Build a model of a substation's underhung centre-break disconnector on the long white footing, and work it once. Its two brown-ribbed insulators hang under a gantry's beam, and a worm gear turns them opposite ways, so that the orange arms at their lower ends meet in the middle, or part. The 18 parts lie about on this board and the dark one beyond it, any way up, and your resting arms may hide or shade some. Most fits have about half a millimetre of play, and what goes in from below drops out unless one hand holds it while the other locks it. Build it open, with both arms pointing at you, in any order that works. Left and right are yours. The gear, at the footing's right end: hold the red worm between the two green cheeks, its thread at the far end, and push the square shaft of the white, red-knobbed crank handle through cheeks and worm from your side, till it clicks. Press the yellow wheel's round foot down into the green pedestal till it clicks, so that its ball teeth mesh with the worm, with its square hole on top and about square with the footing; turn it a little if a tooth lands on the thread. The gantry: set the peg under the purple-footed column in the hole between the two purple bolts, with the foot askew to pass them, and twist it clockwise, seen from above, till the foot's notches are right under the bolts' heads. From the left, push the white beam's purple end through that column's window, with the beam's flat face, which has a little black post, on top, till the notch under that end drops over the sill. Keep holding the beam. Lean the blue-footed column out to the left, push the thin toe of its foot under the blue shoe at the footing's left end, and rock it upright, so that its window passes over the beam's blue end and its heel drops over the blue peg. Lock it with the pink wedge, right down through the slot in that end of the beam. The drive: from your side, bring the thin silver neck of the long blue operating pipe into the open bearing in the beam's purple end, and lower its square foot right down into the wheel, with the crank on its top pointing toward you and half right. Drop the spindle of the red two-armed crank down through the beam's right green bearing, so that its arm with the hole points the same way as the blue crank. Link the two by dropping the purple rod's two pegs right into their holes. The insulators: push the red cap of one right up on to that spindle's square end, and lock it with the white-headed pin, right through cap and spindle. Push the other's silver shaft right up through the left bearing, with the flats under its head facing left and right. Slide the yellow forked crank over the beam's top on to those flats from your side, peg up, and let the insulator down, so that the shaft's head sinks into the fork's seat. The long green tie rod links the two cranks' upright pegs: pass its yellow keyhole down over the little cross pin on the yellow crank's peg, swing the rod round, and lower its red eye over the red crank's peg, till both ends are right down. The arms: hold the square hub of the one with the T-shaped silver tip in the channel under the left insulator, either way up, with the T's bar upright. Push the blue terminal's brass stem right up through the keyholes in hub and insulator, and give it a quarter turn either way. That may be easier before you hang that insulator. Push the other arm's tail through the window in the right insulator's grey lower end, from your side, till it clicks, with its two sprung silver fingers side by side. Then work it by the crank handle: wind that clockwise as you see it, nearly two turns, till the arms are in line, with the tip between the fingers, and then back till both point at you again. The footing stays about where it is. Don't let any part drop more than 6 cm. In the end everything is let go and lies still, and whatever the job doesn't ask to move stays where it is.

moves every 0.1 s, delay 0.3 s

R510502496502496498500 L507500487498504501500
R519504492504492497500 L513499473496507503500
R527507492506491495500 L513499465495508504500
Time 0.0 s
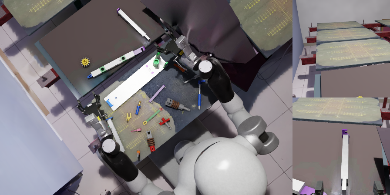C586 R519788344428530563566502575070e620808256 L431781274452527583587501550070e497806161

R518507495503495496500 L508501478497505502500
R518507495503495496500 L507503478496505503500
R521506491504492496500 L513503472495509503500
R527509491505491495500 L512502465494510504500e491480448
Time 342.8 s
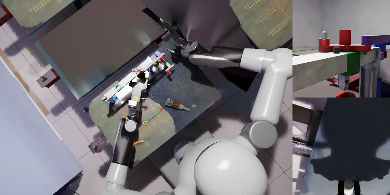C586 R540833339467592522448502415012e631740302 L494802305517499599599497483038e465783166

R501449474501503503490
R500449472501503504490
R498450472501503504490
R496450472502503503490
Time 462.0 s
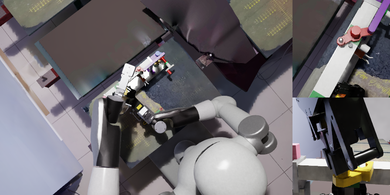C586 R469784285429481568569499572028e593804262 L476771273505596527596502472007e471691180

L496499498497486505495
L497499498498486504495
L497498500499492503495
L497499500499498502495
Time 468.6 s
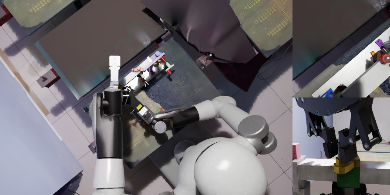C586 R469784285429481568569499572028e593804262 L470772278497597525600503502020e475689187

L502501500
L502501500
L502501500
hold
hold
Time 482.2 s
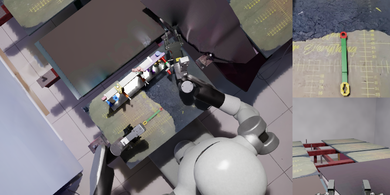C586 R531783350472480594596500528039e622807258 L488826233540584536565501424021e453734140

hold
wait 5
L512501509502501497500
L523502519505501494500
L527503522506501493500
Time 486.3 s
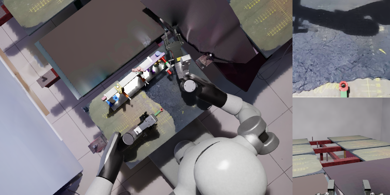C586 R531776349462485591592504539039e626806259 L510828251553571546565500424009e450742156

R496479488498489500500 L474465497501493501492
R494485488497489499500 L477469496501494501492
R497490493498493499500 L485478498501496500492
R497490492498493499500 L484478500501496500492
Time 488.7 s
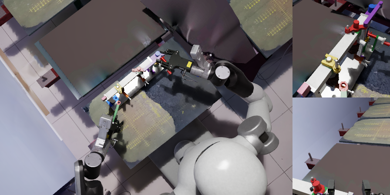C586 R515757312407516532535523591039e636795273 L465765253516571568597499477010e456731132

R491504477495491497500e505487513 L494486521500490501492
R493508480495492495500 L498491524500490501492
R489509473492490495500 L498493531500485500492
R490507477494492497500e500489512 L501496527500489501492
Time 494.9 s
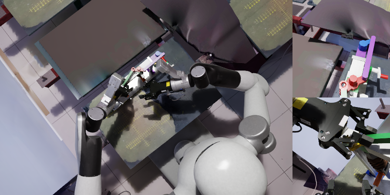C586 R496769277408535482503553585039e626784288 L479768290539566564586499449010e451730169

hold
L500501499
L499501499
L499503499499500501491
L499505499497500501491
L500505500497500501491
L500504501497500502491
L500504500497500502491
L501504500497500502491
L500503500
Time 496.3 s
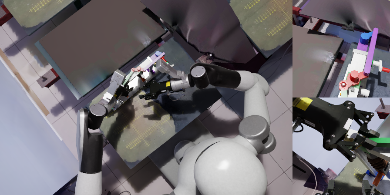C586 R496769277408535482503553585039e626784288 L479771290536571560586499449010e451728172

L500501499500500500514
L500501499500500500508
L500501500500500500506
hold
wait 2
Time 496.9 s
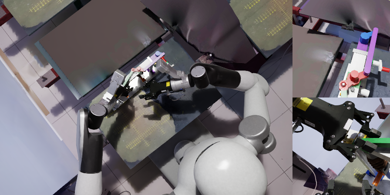C586 R496769277408535482503553585039e625785288 L479771290536571560586499449018e451728172

R496509496506506497492 L498490496
R491518492511511495492 L496479493
R493519487511509495494 L506476485503500498500
R496519492510509495500 L516480478505501496500
R498513496508506497500 L515488479504501496500
R500513496507505497500 L517498480505500493500
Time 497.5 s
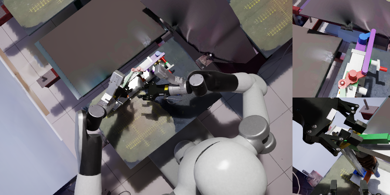C586 R494776277409542499518541589031e622786287 L479765287537570561586498449018e451727168

R503516502509507496500 L523505477507499491500
R503516499508505496500 L522508475507499491500
R506519501510506496500 L521513477507497489500
R509522504513508495500 L521518478507494487500
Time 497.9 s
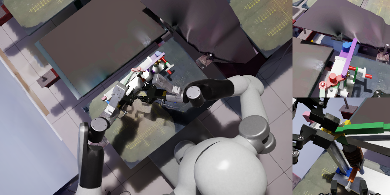C586 R494782278413546515530527591031e620788286 L487763278543562566586495449018e450731157

R507516499507505496500 L515516484504495491500e505519474
R509515500508504496500 L512519487503494491500e506517477
R514518507513507494500 L514522488505491487500
R518522506515507492500e504510489 L514532485504489485500
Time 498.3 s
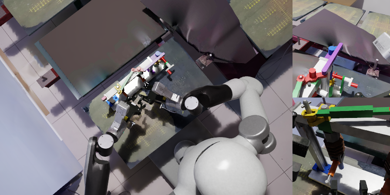C586 R497789280418548531540511591031e619790284 L494769270547548574587487453018e452738143

R518519505515506493500e506511487 L513535487503488486500
R520519504514505493500 L511536490501488486500
R522518506515504493500 L510537492500488486500
R523516508517504493500 L507538495499487487500
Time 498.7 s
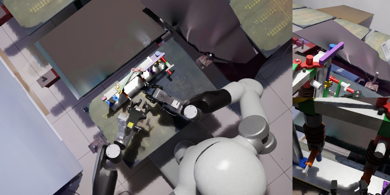C586 R503795285426545550550487585031e620792282 L499778267541533585591475466018e454744136

R523515508517504493500e518509485 L508540496498487488500
R514511502509501495500e513513480 L507525497499493493500
R514513501507501495500 L506525499498493493500
R519508507513502495500 L501529502498488491500
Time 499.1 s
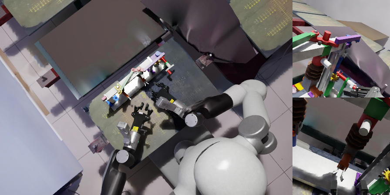C586 R512799290434535566554461575031e625793280 L500792266529526592590460484018e455749135

R514509504509501496500 L505526499498493492500
R513509504509500496500e516503489 L504526501498493493500e503520507
R516507506513500495500e520502487 L498532505497489492500
R517513504509501494500 L502529503497492493500
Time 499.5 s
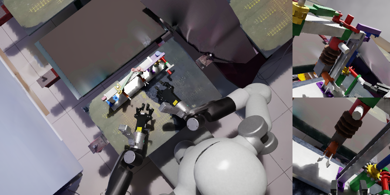C586 R518803291437531572552449568031e631794276 L502802265521525594587450494018e455755139

R514509503509500495500 L500528504497492494500
R514506505511499496500 L496533507497490493500
R514507505511499496500e518495494 L498535507496491492500
R509505504507499497500e514502488 L500521504497495496500
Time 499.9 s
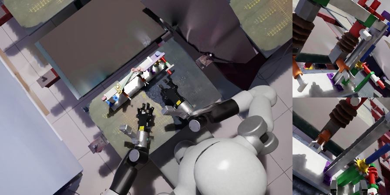C586 R523804294439521576549435558031e636794274 L500813268510527596582443508018e456763143

R513511505508499496500 L502507501
R516509508513498496500
R513510506510498496500
R510508507507499497500e512494496
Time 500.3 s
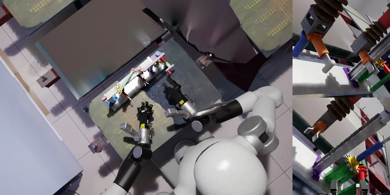C586 R528805296438512578546425548031e642791273 L500822270504530595577439516018e458769147

R508505508506499498500e512496494
R509509507504499497500
R507506505504499498500
R506505504504499498500
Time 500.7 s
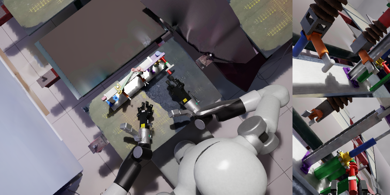C586 R532808299436504577542418539031e646788274 L500822269504530595577439516018e458769147

R505505504503499499500
R505505505503499499500e507499495
R505504505504499498500e508499493
R505505502
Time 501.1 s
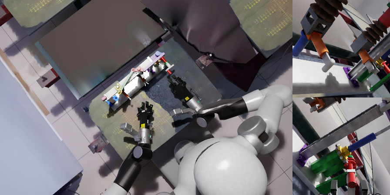C586 R534809301435501576540415535031e649786274 L500822269504530595577439516018e458769147

R503503500
hold
hold
hold
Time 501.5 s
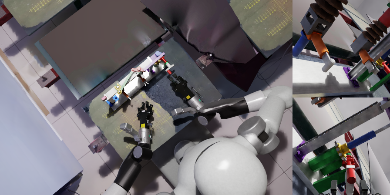C586 R535810302435500576538413532031e651785273 L500822269504530595577439516018e458769147

R496499505
R493498510
R494497508
R495497507
R494498508
R494497509
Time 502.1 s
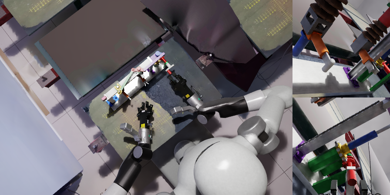C586 R534810304435500576538413532031e650785273 L500822269504530595577439516018e458769147

R496498505e498504497
R496498504e498505497
R496500504
R495499506
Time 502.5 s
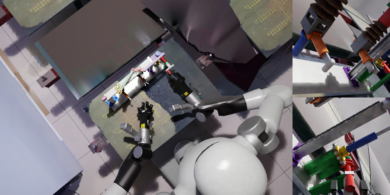C586 R532809307435499576538413532031e649785274 L500822269504530595577439516018e458769147

R495498507500501501500
R497498505
R498499502500500501470
R499499500500500500470
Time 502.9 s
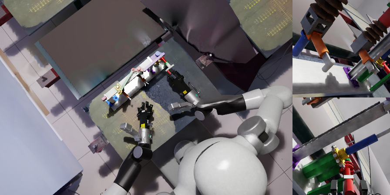C586 R531809309435500576538413532031e648786274 L500822269504530595577439516018e458769147

R499500500500500500482
R499500500500500500489
R499500500500500500489
R499500500500500500489
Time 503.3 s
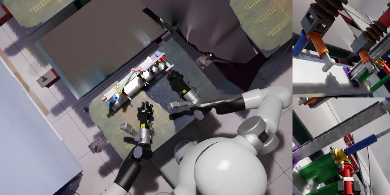C586 R530809309435499576538413532012e648786274 L500822269504530595577439516018e458769147

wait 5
R503495503
R506490506
R510490509
R512492510
R512497511
R512500511
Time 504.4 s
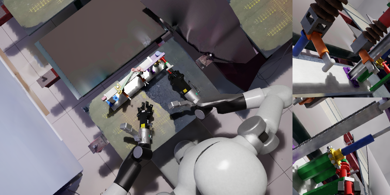C586 R532807311435500576538414533013e650784275 L500822269504530595577439516018e458769147

R512504511
R513508511
R511512510
R509514508
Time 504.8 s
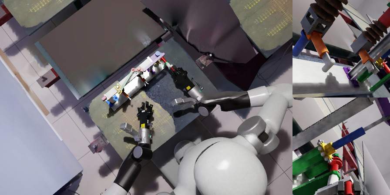C586 R536806314434499575539414533012e653780276 L500822269504530595577439516018e458769147

R505517505
R503519503
R499518499
R496516496
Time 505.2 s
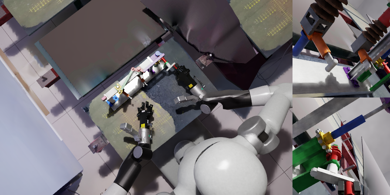C586 R539810317435498576539413531012e654779275 L500822269504530595577439516018e458769147

R493512493
R491510492
R490506491
R489503490
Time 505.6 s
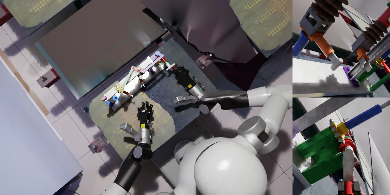C586 R538817316435500576538413532012e652783274 L500822269504530595577439516018e458769147

R489499490
R489496490
R489492491
R490489491
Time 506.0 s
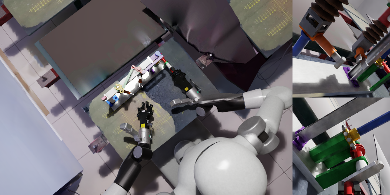C586 R534819313435500576538413532012e649787273 L500822269504530595577439516018e458769147

R493486493
R495485495
R498484499
R500484501
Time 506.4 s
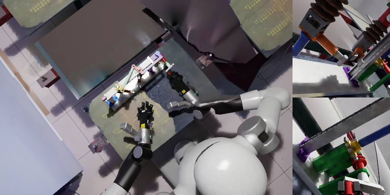C586 R530815309435500576538413532012e647788272 L500822269504530595577439516018e458769147

R504485503
R506486505
R508489507
R510491508
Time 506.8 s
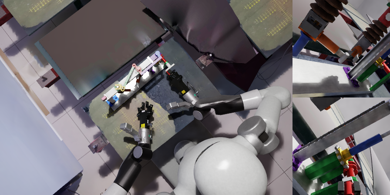C586 R530809309435500576538413532012e648787273 L500822269504530595577439516018e458769147

R512494509
R512497510
R512501510
R513504510e510493497
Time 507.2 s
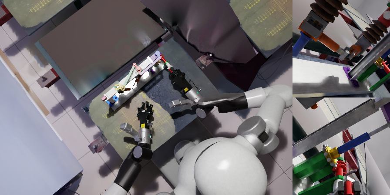C586 R533806312435500576538413532012e651783275 L500822269504530595577439516018e458769147

R512509509e508496496
R511512508
R507514506
R505516504
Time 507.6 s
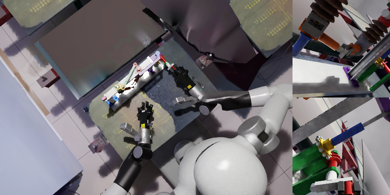C586 R537807316435499576539414532012e654780275 L500822269504530595577439516018e458769147

R502518501
R499518498
R498511497
R496508496
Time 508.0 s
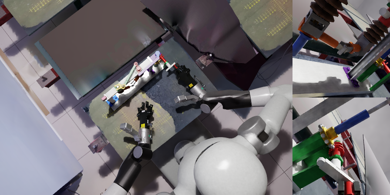C586 R539812317435499576538413531012e654780274 L500822269504530595577439516018e458769147

R495507495
R495507495
R497504497
R497502496
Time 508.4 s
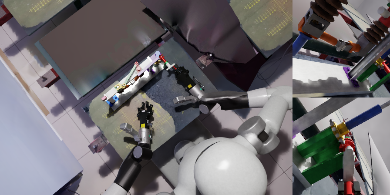C586 R538816316435500576538413532012e653783273 L500822269504530595577439516018e458769147

R495502495
R494502495
R494502495
R497501497
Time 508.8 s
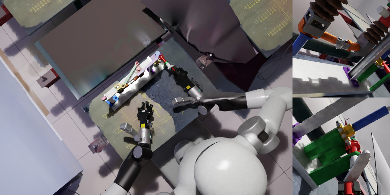C586 R537818315435500576538413532012e651785272 L500822269504530595577439516018e458769147

R499500498
hold
hold
hold
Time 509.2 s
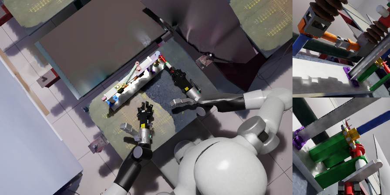C586 R535819314435500576538413532012e650786272 L500822269504530595577439516018e458769147

hold
R504497503
R509495507
R510491508
R509489507
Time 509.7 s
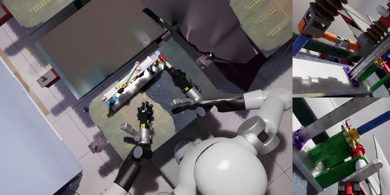C586 R535819314435500576538413532012e651786272 L500822269504530595577439516018e458769147

R506486505
R504485503
R501484500
R499484498
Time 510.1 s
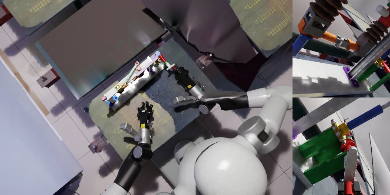C586 R539815317435500576538413532012e653782273 L500822269504530595577439516018e458769147

R496486496
R493488494
R491491493
R489492491
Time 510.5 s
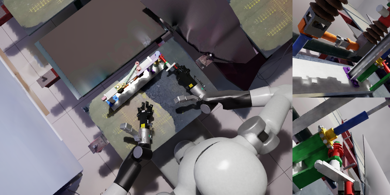C586 R539809316435499576538413532012e654780274 L500822269504530595577439516018e458769147

R488496490
R488499489
R489504490
R489507491
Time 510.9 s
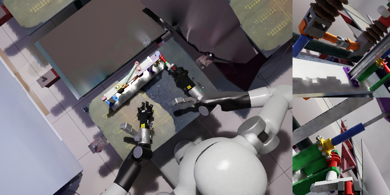C586 R535806313435499576538413532012e652782274 L500822269504530595577439516018e458769147

R491510492
R493512494
R495514496
R498516498
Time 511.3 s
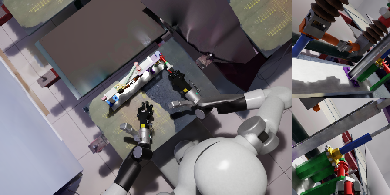C586 R531808310435499576538413532012e649787273 L500822269504530595577439516018e458769147

R501516501
R504516503
R507515506
R510513508
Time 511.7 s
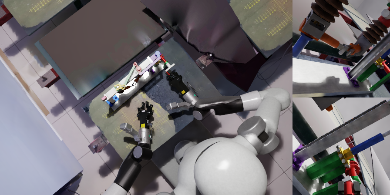C586 R529813309435499576539414532012e647789271 L500822269504530595577439516018e458769147

R512509510
R513506511
R513501511
R514497511
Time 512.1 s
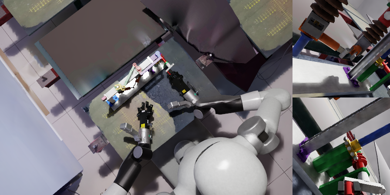C586 R532818311435499576538414533012e648788271 L500822269504530595577439516018e458769147

R512493510
R510490508
R508487506
R506485505
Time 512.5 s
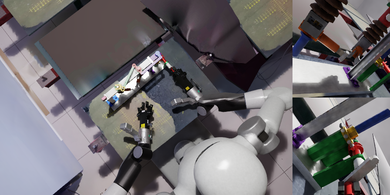C586 R537818315435500576538413532012e652784272 L500822269504530595577439516018e458769147

R502484502
R500484500
R497485497
R494486495
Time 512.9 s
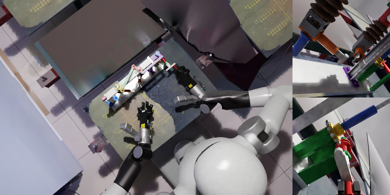C586 R539812317435500576538413532012e654780274 L500822269504530595577439516018e458769147

R492489493e498506496
R490491492e497509495
R490496491
R489498490
